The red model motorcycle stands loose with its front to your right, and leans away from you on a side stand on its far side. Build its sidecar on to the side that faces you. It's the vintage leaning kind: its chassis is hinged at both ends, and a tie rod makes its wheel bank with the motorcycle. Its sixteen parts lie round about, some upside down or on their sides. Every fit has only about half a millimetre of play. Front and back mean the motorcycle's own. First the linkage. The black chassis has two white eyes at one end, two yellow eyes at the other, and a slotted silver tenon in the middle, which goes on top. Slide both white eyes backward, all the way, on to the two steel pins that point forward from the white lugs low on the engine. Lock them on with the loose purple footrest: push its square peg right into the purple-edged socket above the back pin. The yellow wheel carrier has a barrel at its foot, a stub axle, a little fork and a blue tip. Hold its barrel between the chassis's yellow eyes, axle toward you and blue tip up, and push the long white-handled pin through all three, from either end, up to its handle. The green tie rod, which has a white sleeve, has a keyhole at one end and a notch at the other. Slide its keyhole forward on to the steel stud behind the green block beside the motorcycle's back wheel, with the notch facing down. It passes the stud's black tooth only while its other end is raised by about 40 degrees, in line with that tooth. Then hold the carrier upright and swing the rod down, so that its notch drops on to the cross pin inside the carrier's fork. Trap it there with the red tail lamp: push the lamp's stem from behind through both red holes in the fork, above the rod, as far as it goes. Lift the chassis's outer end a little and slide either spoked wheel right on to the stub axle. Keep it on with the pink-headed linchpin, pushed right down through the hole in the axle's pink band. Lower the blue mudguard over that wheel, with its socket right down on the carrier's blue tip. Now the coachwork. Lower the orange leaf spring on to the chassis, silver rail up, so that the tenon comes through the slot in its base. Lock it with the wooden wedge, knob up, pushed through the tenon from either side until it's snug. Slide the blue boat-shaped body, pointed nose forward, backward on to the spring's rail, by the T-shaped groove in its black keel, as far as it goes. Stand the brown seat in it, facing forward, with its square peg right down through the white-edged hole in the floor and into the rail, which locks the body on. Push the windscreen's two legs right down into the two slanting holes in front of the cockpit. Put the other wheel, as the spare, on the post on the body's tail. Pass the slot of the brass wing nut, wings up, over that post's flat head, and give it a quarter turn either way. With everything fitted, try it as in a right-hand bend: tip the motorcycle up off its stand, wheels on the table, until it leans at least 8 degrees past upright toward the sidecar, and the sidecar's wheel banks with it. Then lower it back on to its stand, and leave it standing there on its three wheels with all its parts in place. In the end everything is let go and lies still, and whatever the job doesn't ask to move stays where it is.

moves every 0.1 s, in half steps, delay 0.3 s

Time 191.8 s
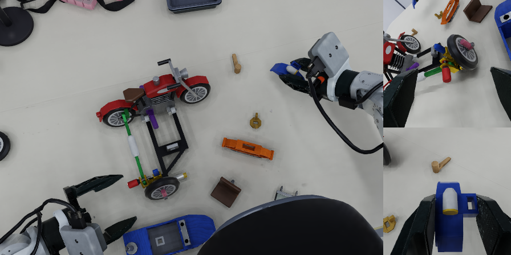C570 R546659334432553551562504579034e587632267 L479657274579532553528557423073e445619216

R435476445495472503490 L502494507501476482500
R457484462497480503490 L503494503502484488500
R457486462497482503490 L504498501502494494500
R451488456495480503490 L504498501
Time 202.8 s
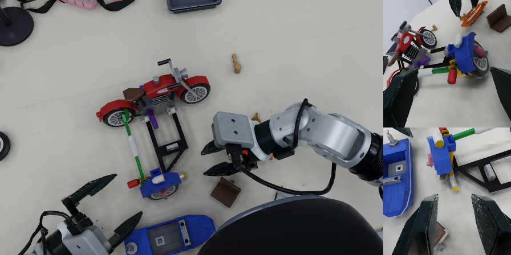C570 R510658289423562483491515598033e582631274 L479656276571520567551552431073e446620212

R558508524511524491500
R547504525513522491500
R540508520511522493500
R537510517511520493500
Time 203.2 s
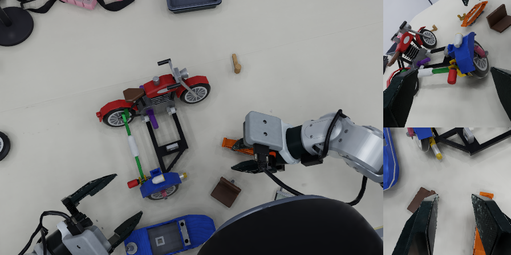C570 R522660292426567499508510599033e590629267 L479656276571520567551552431073e446620212

R531508516508516494500
R523504513508512494500
R517508511506508495500
R514512508504506495500
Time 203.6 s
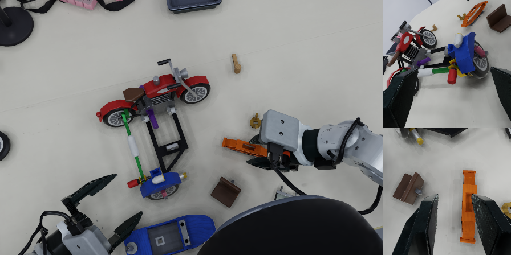C570 R529661295429570511520505598033e593627262 L479656276571520567551552431073e446620212

R516516511504506495500
R516520511504506495500
R514522508501504496500
R511518505
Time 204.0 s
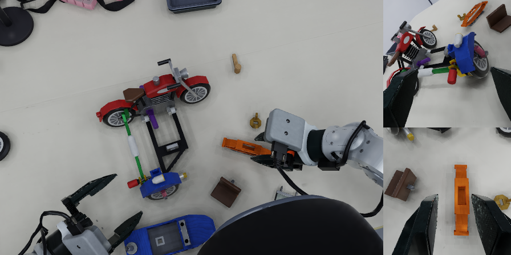C570 R531662297431570516524502597033e594627260 L479656276571520567551552431073e446620212

R508512500
R507510498
R505510497
R505508497
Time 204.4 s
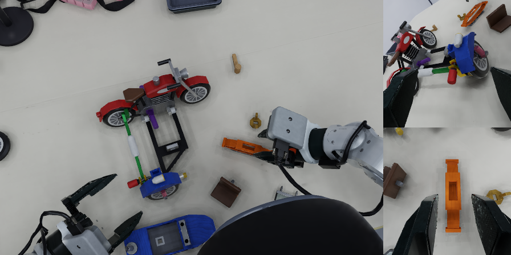C570 R532664299431570519526500596033e594627259 L479656276571520567551552431073e446620212

R505508497
R505506497
R502504499
R502504499
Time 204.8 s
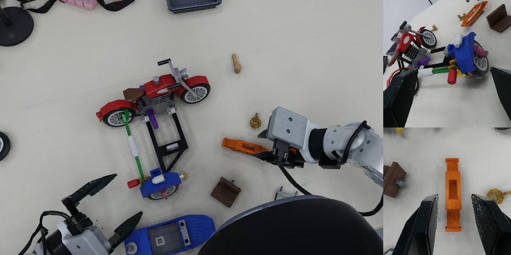C570 R532664299432571518526500596033e594627259 L479656276571520567551552431073e446620212

hold
hold
hold
hold
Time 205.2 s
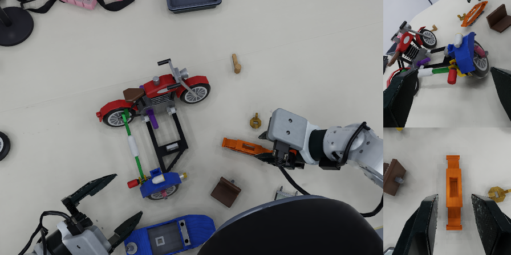C570 R533665299432571518526500596033e594628259 L479656276571520567551552431073e446620212

R493508502
R486514504
R482516505
R489512503
R491512503
R491512503
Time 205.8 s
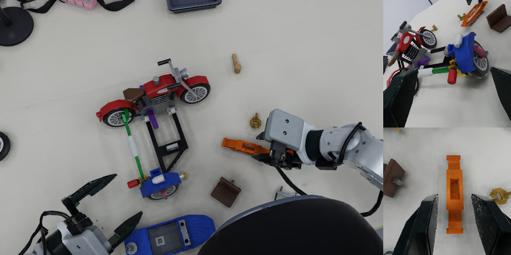C570 R531666299432571518526501597033e594629260 L479656276571520567551552431073e446620212

R486512504
R486512504
R488510505
R493508502
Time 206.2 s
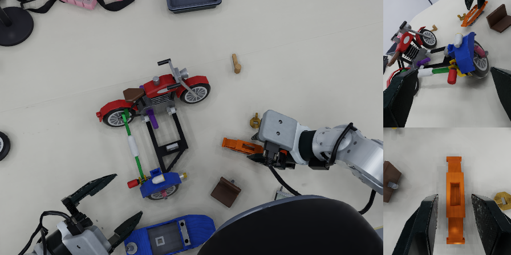C570 R530669299433572518526501596033e592630261 L479656276571520567551552431073e446620212

R496502501
R496498501
R496498501
R496498501
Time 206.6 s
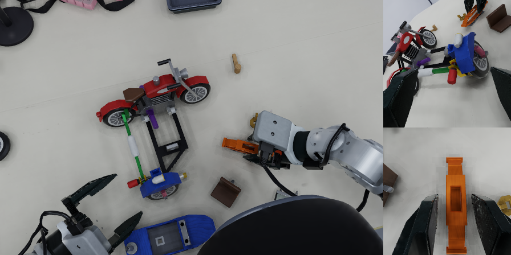C570 R528670300433572518526501596033e591631262 L479656276571520567551552431073e446620212

R496498501
hold
R498498501500500500475
R500498500500500500475
R501500498501500498487
R501500498500500500490
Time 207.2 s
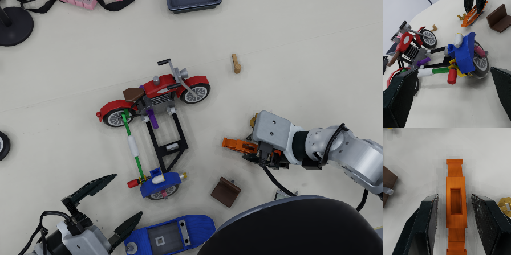C570 R528670300432571518526500596026e591632262 L479656276571520567551552431073e446620212

R500500500500500500490
R500500500500500500490
hold
hold
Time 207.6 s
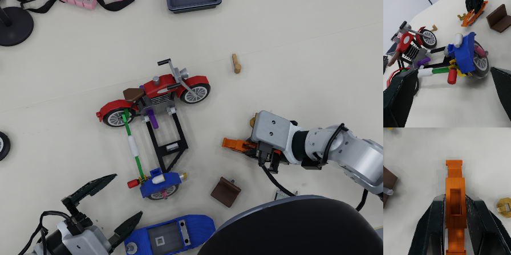C570 R528670300433572518526500596018e590632262 L479656276571520567551552431073e446620212

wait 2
R500480500 L502476501495500490460
R500460500 L501452502491500483460
R494458498492502514490 L503446505484500470466
R492468498483506528490 L503456505480502463485
R484474497478506539490 L502464507477500458495
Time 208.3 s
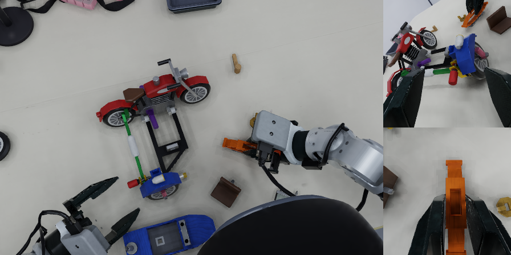C570 R528669300433572518526500596018e591632262 L479654276572519567551550431050e446619212

R477470499479506544490 L500466506477500458500
R469466499480506544490 L500468506477500460500
R466466496479508544490 L500466508477502460500
R460462494479506544490 L500468508477502460500
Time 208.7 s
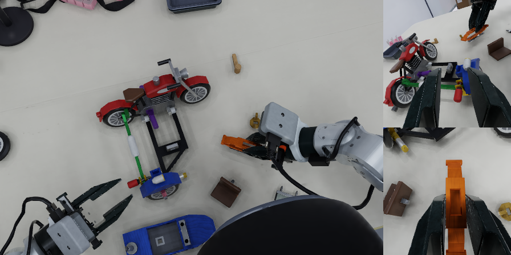C570 R526664299423563514528513595018e591632260 L479646276576511564559531425026e445615213

R457462491477506543490 L502468509477502458500
R453462490477506543490 L502470509477502460500
R448460491477506543490 L501470511477502460500
R448460493479506542490 L501472511477502460500
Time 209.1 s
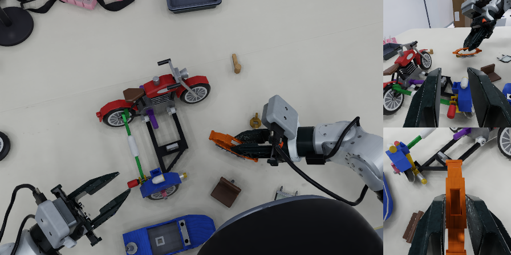C570 R520659298410543511526532591018e588637258 L480640278578501563562506422026e444614214

R446460492479506542490 L501474511477504460500
R445460490477506541490 L501478511477504460500
R443460487477504543490 L501480511477504460500
R445462488477502543490 L503482511477504460500
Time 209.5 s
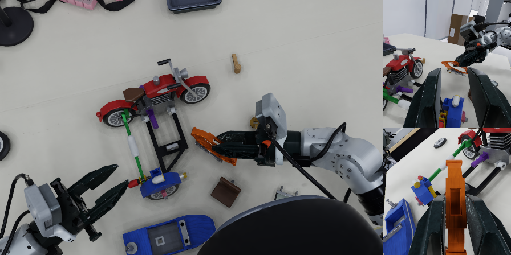C570 R511653297403521510520550584018e582642256 L480635279577490563560480423026e444613215

R445464490477504543490 L505484512477504460500
R447464490477504543490 L505488512477504460500
R447464488477502543490 L505492510477504458500
R453468490479502542490 L505496510479504458500e507530496
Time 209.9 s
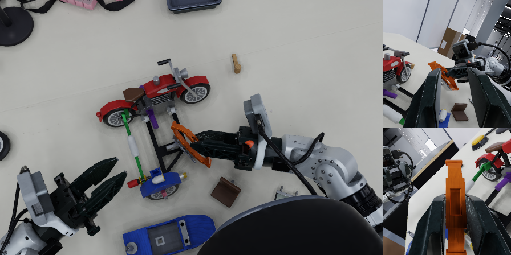C570 R502646296401498513509564576018e574647253 L480632281575480563551456426026e444614216

R455470489479502544490 L505500510479504460500e511534493
R459472490482502539490 L502502513480502463500
R464478493483500535490 L500506515480502463500
R476482491489498522490 L504522514484502470500
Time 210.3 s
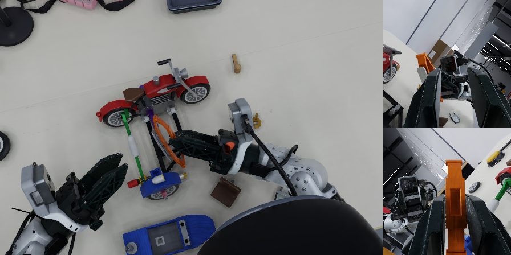C570 R494641296405477520495574567018e565650250 L481631283570471566536435433026e444617217

R484486491494496513490 L507530512489502480500
R491488489500496506490 L507534511493502489500e523548501
R491488489500496506490 L504526507495502494500e523542494
R491488487500494506490 L503520505
